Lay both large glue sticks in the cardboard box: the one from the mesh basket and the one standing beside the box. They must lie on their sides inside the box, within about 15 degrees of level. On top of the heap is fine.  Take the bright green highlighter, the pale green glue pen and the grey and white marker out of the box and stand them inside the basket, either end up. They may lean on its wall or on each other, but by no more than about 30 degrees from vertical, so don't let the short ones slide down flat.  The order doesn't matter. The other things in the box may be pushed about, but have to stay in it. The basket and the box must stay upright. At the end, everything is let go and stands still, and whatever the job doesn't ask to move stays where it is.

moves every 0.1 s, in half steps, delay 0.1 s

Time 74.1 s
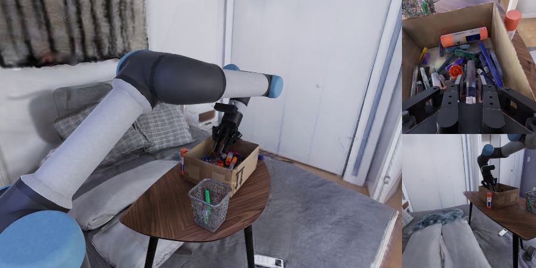C525 R516617460461576447426509567025

R502534497
R502532497
R501528496
R501524496
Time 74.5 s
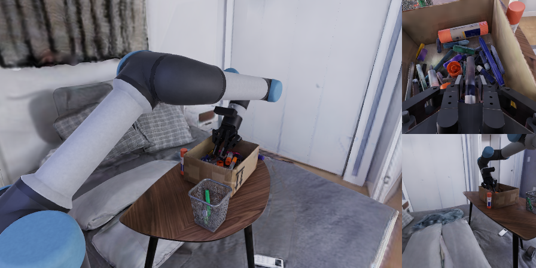C525 R516620460462576448426509567025

R501518496
R502512497
R502508497
R502506497
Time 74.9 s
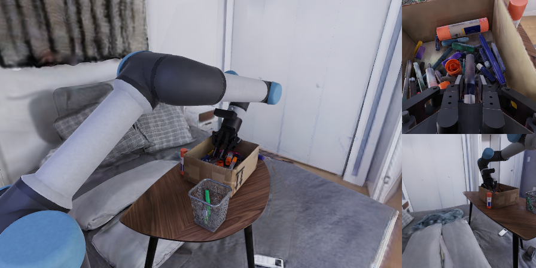C525 R516622460462576448426509567025

R502504497
R502504497
R502504497
R502504497
R501502498500500500475
R501500498500500500475
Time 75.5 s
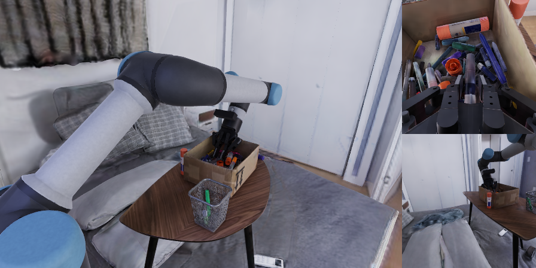C525 R516623459462576448426509567025

R500500500500500500475
hold
R500498500500500500484
R500498500500500500485
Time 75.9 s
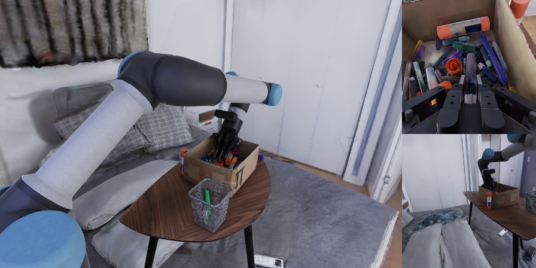C525 R516623459462576448426509567015

R500498500500500500485
R500498500500500500485
R500498500
hold
R500500500
R500500500
R500488500
R499476502
R499464502
R500454503
R500446503
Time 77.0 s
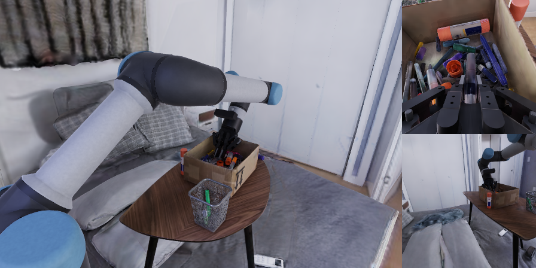C525 R516622459461576447426509567015

R500448503
R500458503
R500470503
R500480503
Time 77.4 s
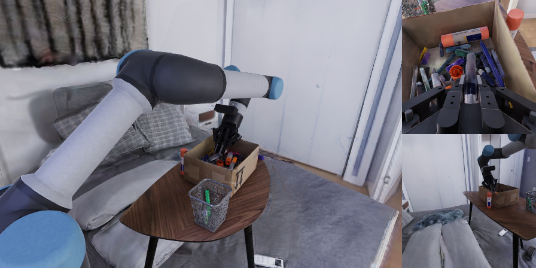C525 R516617459461575447426509567015

R500486503
R500488503
R500492503
R500496503
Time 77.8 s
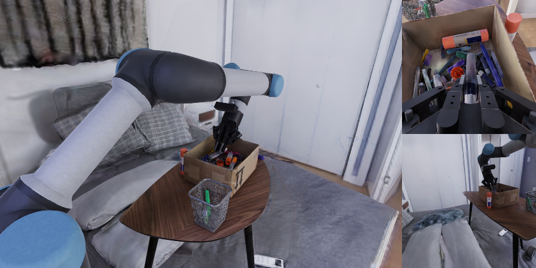C525 R516615459461576448426509567015

hold
hold
hold
R498504499
R498504499
R498504499
R498504499
R498504499
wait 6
R503498500501502498490
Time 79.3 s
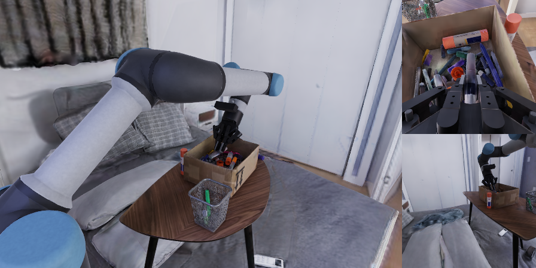C525 R516615459462576448426509567015

R506494495503502495490
R514484488507504490490
R522472479510506485490
R533460467515510479490
R543450454520514472490
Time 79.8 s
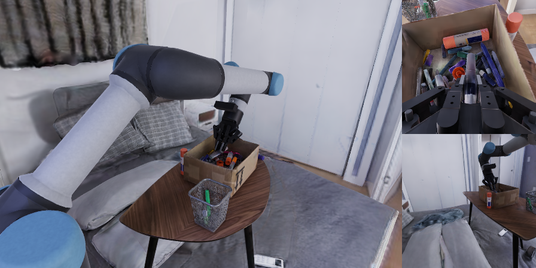C525 R517614458463578450427509568015

R546440439524516466490
R548432426529520459490
R544428411531522456490
R540424396533524450490
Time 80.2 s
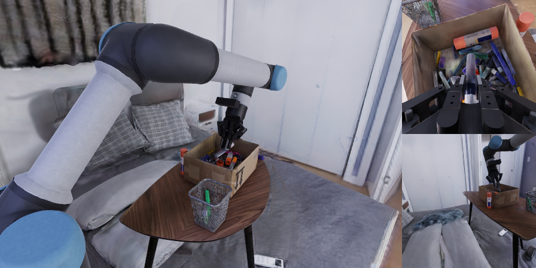C525 R521608452471587460433512573015

R532424383534526448490
R522424370537528445490
R510428359538530444490
R497434350536530442490
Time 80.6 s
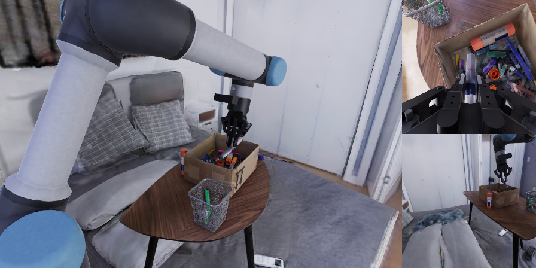C525 R525599439487596475444513581015

R484442344536532442490
R474450341536532442490
R463458343535532444490
R453468346534532446490
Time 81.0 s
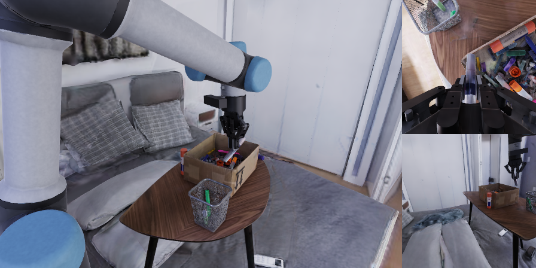C525 R524592422508599491457512590015

R447478351533530447490
R442486360531528451490
R442494372527526455490
R443498388524524460490
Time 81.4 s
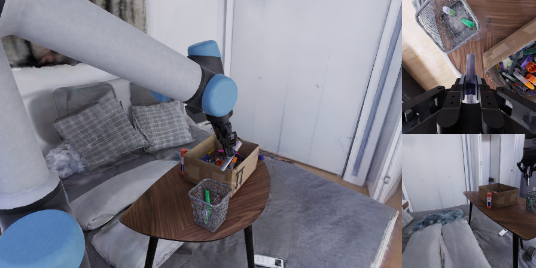C525 R517589404529596502471507595015

R450502405520520465490
R459504424517516473490
R471502445511512481490
R482502463507508487490
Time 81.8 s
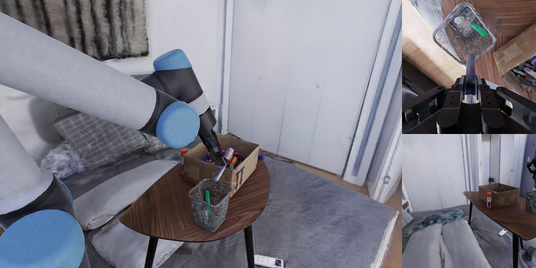C525 R511589393543590508479502598015

R492500477503506492490
R498500486501504496490
R501498491
R502498494
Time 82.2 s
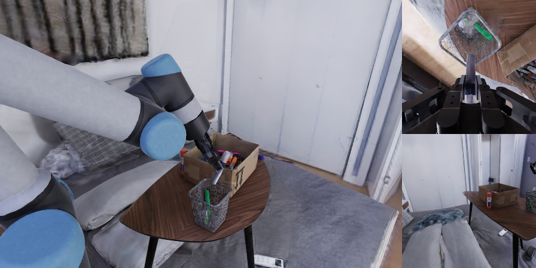C525 R509589390546588508482500598015

R502498497
R502498497
hold
hold
